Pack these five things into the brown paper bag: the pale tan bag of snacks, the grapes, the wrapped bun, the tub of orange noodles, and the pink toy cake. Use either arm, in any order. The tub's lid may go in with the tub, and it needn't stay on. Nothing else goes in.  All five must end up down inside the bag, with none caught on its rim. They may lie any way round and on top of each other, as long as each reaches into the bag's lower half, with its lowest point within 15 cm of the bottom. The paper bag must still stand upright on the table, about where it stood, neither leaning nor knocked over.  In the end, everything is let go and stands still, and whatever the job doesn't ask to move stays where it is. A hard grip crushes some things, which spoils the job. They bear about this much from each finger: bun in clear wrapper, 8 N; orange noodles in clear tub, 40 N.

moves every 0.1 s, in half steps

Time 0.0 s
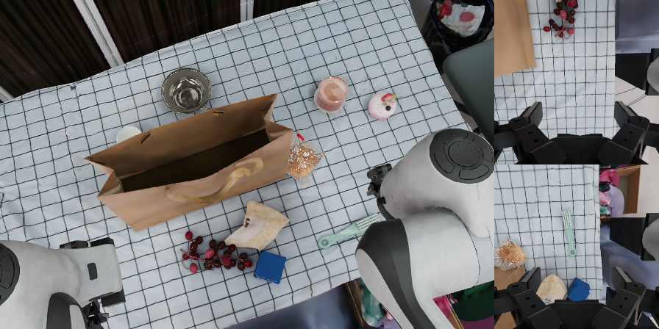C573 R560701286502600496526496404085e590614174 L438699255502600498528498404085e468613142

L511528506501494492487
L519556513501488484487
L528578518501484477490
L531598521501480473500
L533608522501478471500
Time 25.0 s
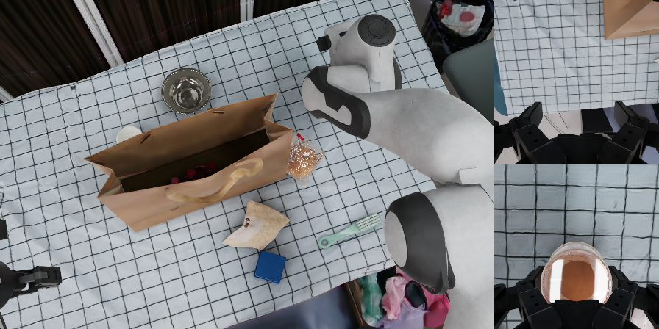C573 R554760380495599515594500534074e570637272 L414686255500600500597500525085e480611155

R508454471
R506472470494500498490
R506480470494500498490
R505480472494500498490
R505478479
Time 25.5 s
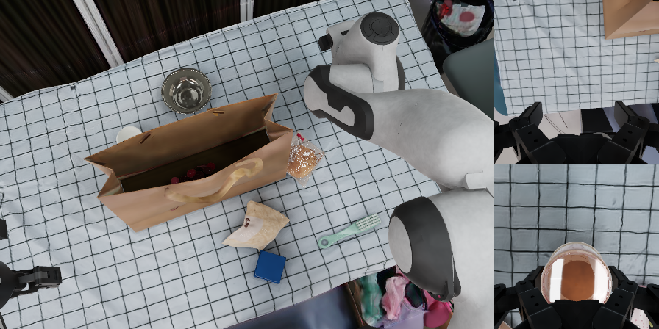C573 R554758377495599514594500534074e571634270 L414686255501600500597499525085e480611155

R505480485
R503486492
R503494497
hold
R501508503
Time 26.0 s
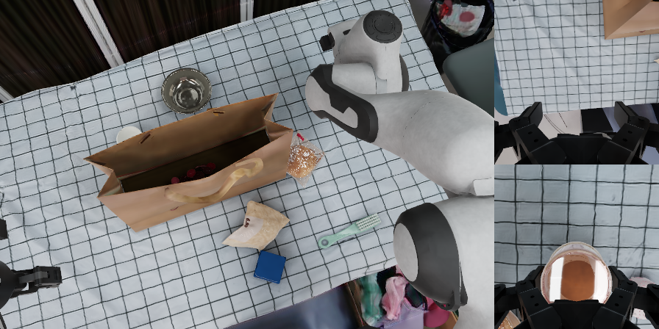C573 R554755375495599513594500535074e571632268 L414686255501600500597499525085e480611155

R501508504
R502506507
R501504509
R499504508
R499504508
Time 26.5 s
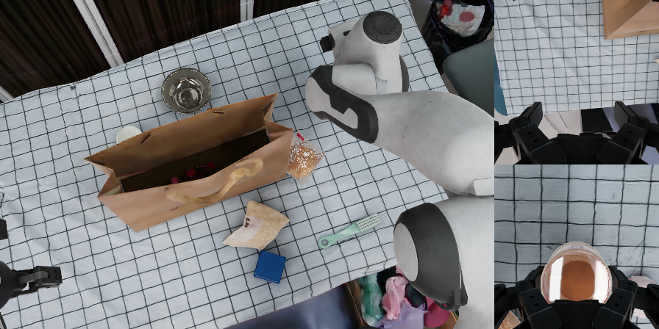C573 R555755375495599513594500534074e571631267 L414686255501600500597499525085e480611155

R499504508
R499504508
R496462501
R493420496
R476378483
R460346467
R444332453
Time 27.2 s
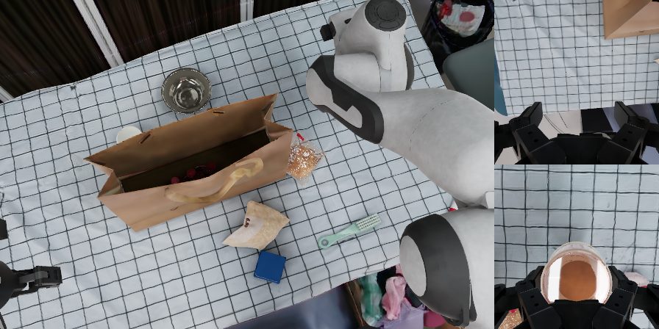C573 R552742375496599514594499534074e571627263 L414686255501600500597499525085e480611155

R454374455
R452380448
R454386444494498500490
R449376438494500500490
R443360438
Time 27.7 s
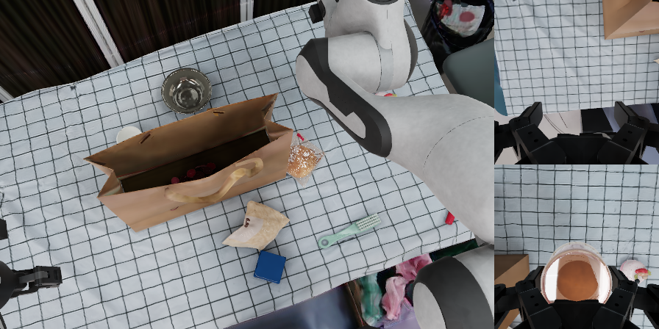C573 R543719370495599513594500534074e571619251 L414686255501600500597499525085e480611155

R437346443
R433344441
R430348440496498499490
R418368430
R408384422
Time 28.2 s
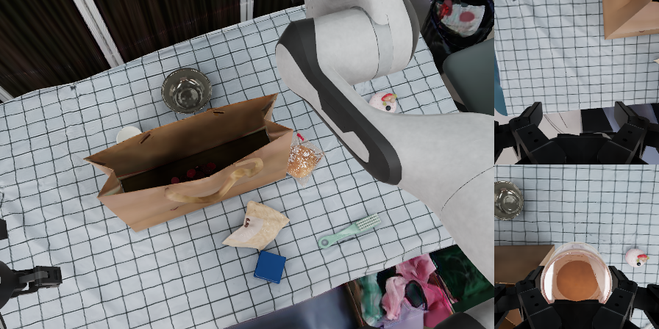C573 R530692360495599512594500534074e570613240 L414686255501600500597499525085e480611155

R409416420
R413440422
R422458425496498499490
R445474443
R448480442
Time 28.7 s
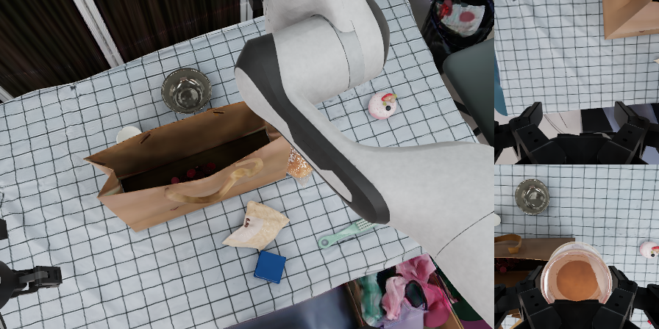C573 R514682349495599512594500534074e569610233 L414686255501600500597499525085e480611155

R445484439496500499490
R435484429
R444484434
R441484431497498497490
R442484427
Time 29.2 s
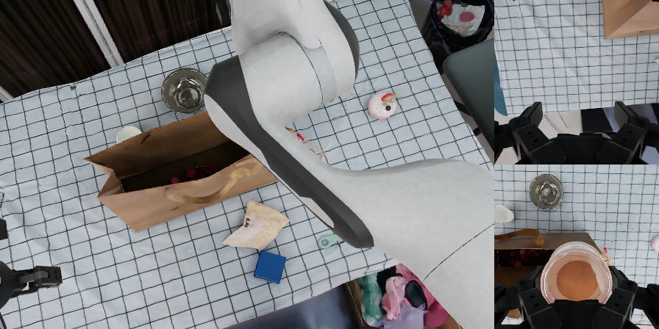C573 R503680341496599510594500533074e568610231 L414686255501600500597499525085e480611155

R437484424
R449486434
R449502434
R448520436496498499490
R448532436
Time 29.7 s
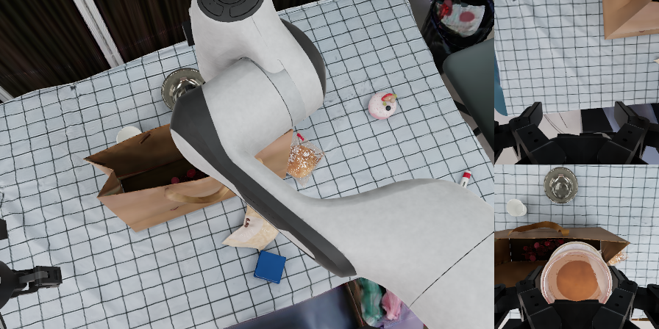C573 R492680331497600509594500533074e566610229 L414686255501600500597499525085e480611155

R462558451
R474578470
R486592487
R492602497
R494606500
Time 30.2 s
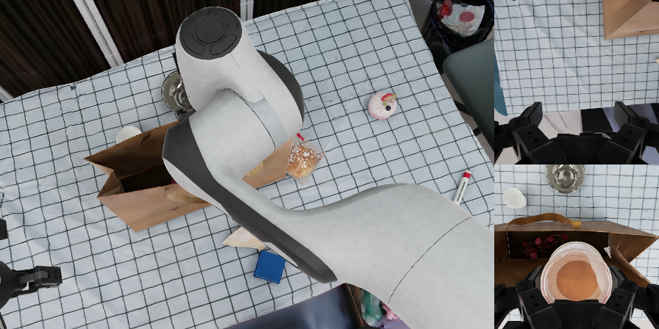C573 R488694327498600507594499533074e564610231 L414686255501600500597499525085e480611155

R494602500
R494600498
R494598498
R494594498
R494596498
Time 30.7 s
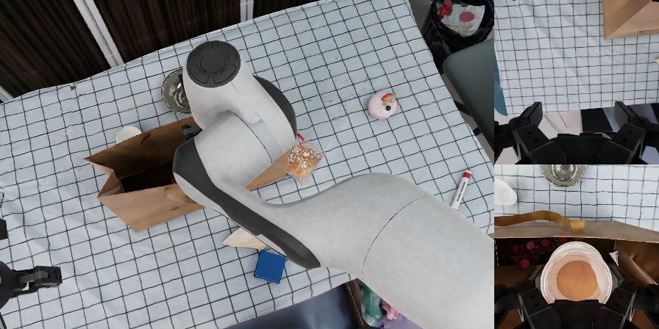C573 R488712328498600507594499534074e562613236 L414686255501600500597499525085e480611155

R494596498
R495592496
R497568497
R497556497
R496546499
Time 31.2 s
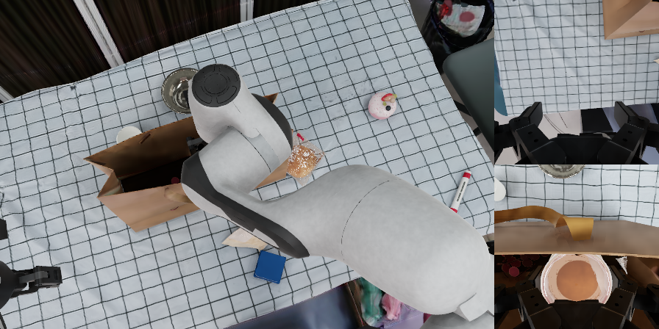C573 R488727328498600507594500534074e559616241 L414686255501600500597499525085e480611155

R496540499
R497536497
R497532497
R497528497
R497524497
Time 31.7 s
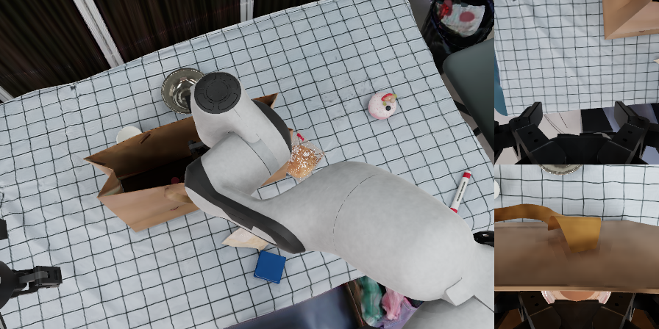C573 R488733328498600507594500534074e558617244 L414686255501600500597499525085e480611155

R497522497
R496522494
R496522494
R496516494
R498510495
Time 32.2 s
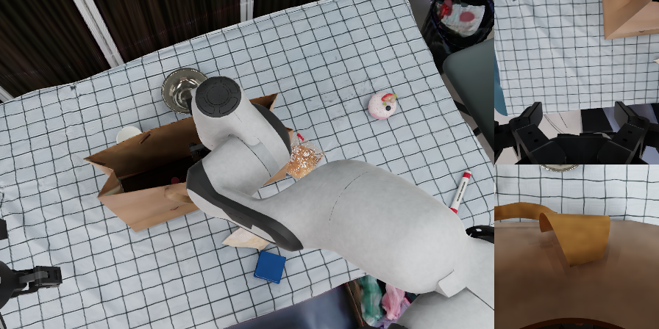C573 R487737328498600507594500534074e557618245 L414686255501600500597499525085e480611155

R498504495504498501514
R498502495504498501511
R496502494503498503511
R496502494
R498502493
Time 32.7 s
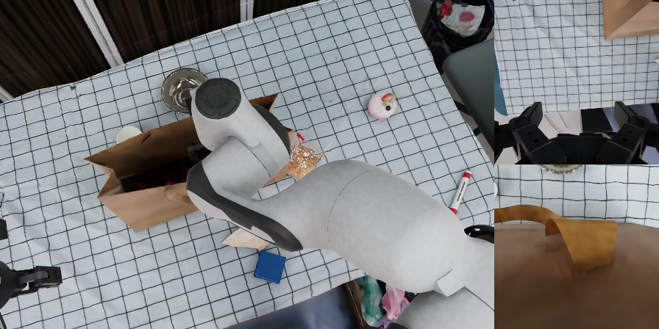C573 R487737329497600508594500534085e557618245 L414686255501600500597499525085e480611155

R501502492
R503500492
R504498495
R503496497
R503494497
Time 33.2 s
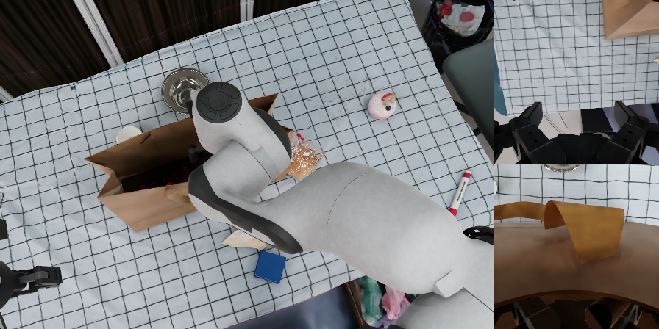C573 R487738328497600509594500535085e557618245 L414686255501600500597499525085e480611155

R501494498
hold
hold
hold
hold
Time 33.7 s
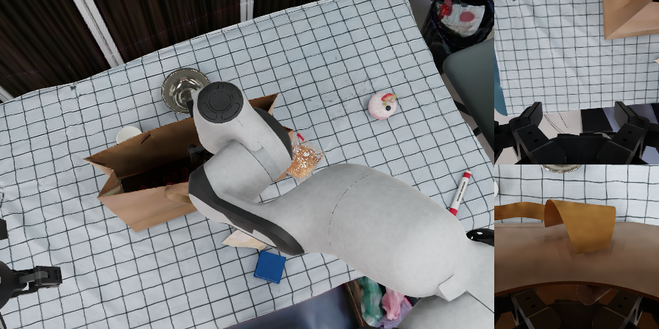C573 R487737328497600509594500534085e557618244 L414686255501600500597499525085e480611155

hold
hold
hold
R501456498
R501408496
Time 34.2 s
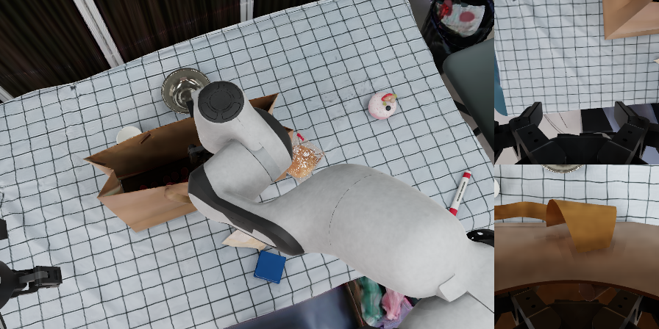C573 R487736328496600509594501535085e558617243 L414686255501600500597499525085e480611155

R502364494
R503334491
R503324491
R504328489
R511336493
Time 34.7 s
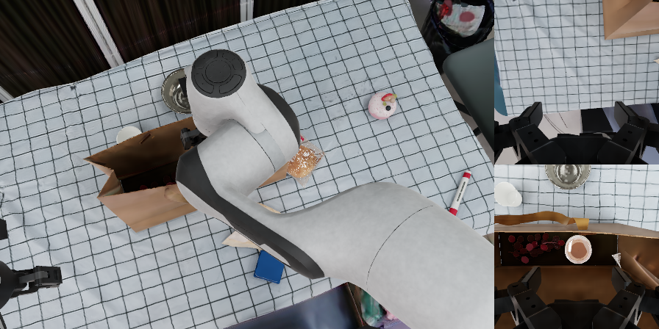C573 R487707326495599510594501535085e563611232 L414686255501600500597499525085e480611155

R515344499
R538380513
R558412528
R576440539
R588468545
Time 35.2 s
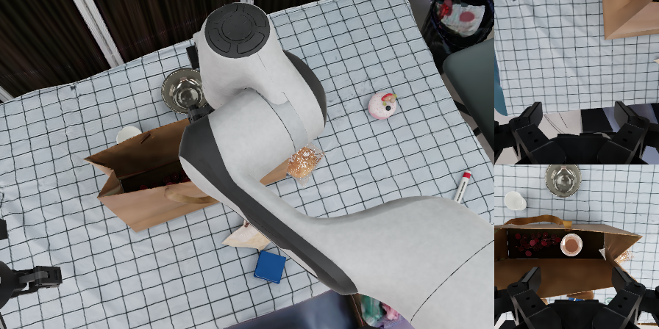C573 R495687328495599510594501535085e568609226 L414686255501600500597499525085e480611155

R592486546497502497500
R593494544
R570498530
R571502526
R574504525
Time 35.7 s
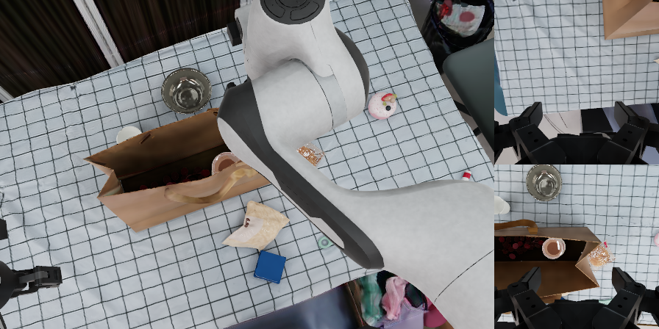C573 R509686337495599510594501535085e570608226 L414686255501600500597499525085e480611155

R585506529499500497500
R573504523
R574510525
R576518526
R583524530
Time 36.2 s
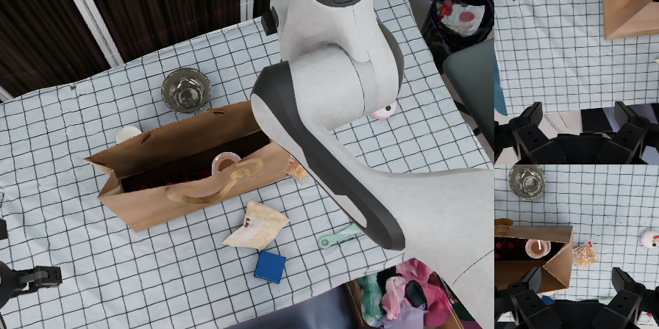C573 R523687342496600509594500535085e572608227 L414686255501600500597499525085e480611155

R565522526
R566530529504502499500
R564538530
R571550533
R559542526
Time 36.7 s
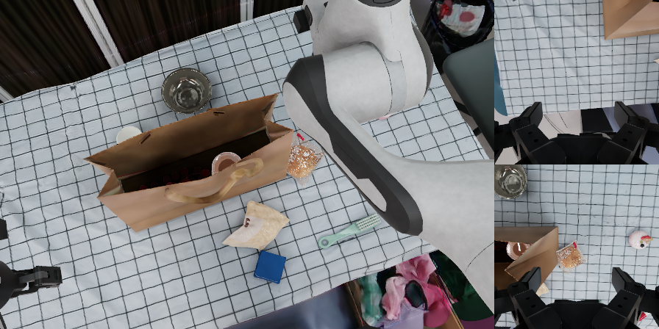C573 R535693346496599510594500535085e574608228 L414686255501600500597499525085e480611155

R559548526
R557556530
R562564534
R551554530
R555558531
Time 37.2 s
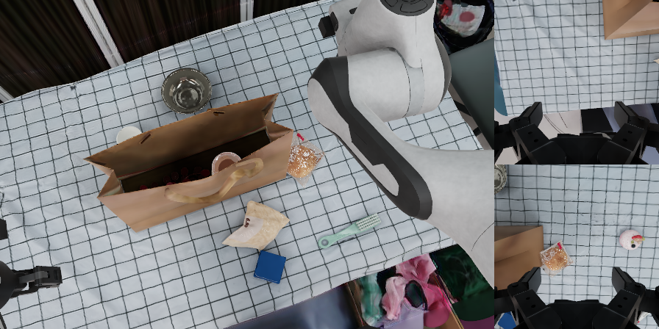C573 R546702350496599510594500534085e575609230 L414686255501600500597499525085e480611155

R557560532502500501500
R562566534
R551554530
R553558531
R554560533
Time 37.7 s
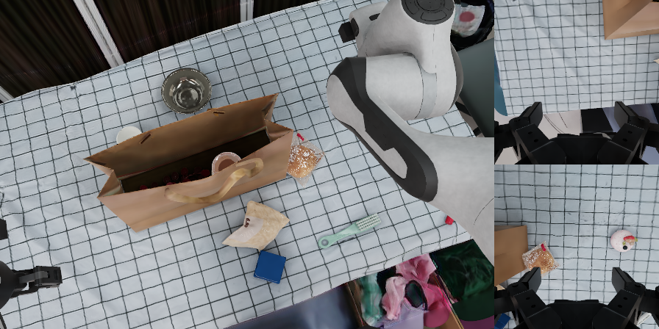C573 R556711353496599511594500534085e576610235 L414686255501600500597499525085e480611155

R562566536
R551554530
R555558531502500501500
R556560534
R564568537
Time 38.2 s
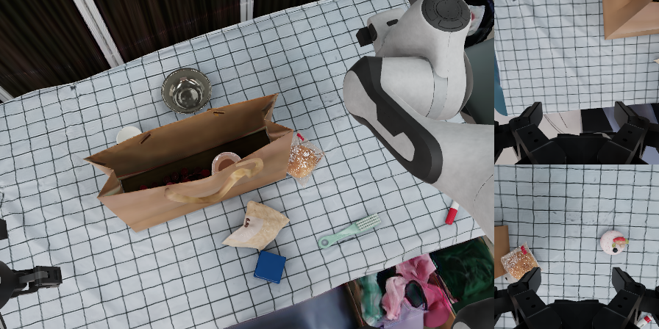C573 R566720357495599511594501534085e577612241 L414686255501600500597499525085e480611155

R553556531
R555560531
R555562536
R562566540
R551556536
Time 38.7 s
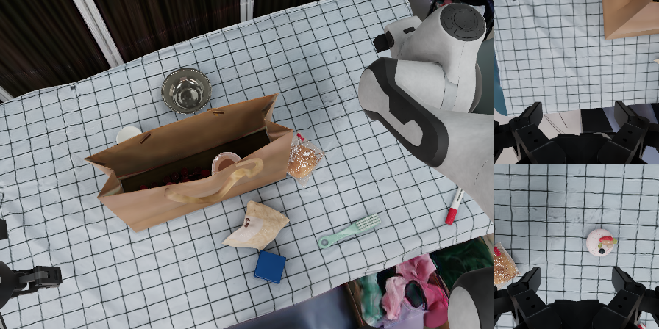C573 R577731360495599511594501534085e578615247 L414686255501600500597499525085e480611155

R552560541503500499500
R548564544
R548566546
R543560542
R531558540
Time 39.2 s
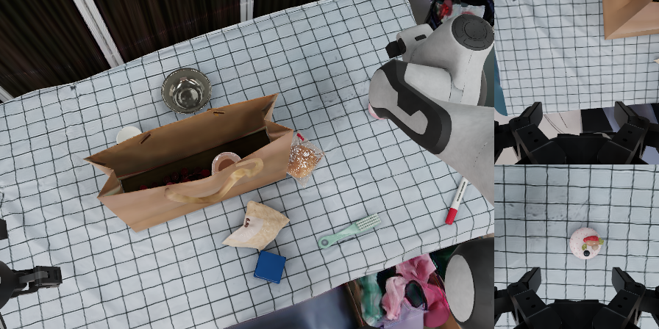C573 R586740363495599512594500534085e580619253 L414686255501600500597499525085e480611155

R519554538
R509550535
R505544534
R504538531
R505534529
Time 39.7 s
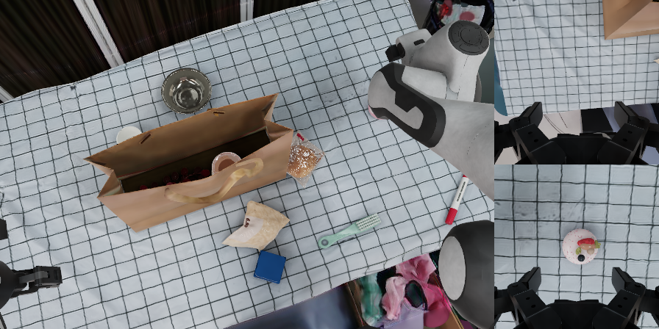C573 R588747364496599512594500534085e580622258 L414686255501600500597499525085e480611155

R505532529
R505530527
R504532527
R502528526
R500522525
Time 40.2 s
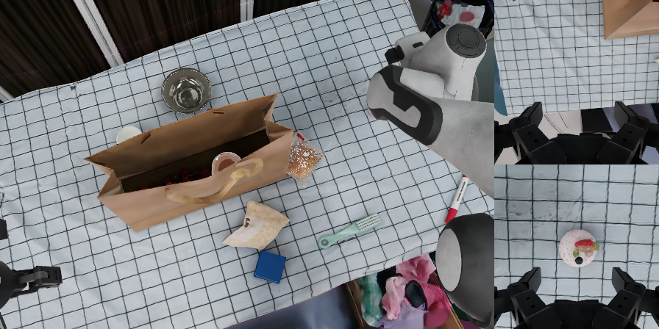C573 R588750365496599512594500534085e580624260 L414686255501600500597499525085e480611155

R500516525
R500512525
R500512523
R501512522
R502510513
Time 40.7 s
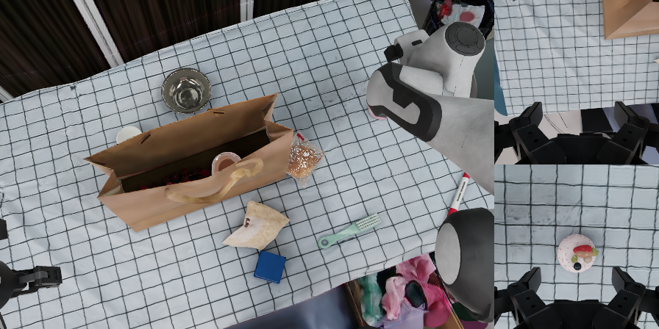C573 R588752367496599513594500534085e581626262 L414686255501600500597499525085e480611155

R499508508
R499502502
hold
R499496497
R499496496
R499496496
R499496496
R499496496
R499496496
R499496496
R499496496
R497524503
R492554510
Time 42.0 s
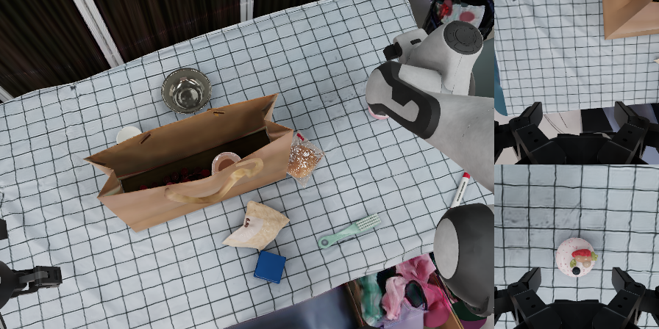C573 R588753369495599513594500534085e581627264 L414686255501600500597499525085e480611155

R492574512
R493590514
R497588516
R497580520
R499560521
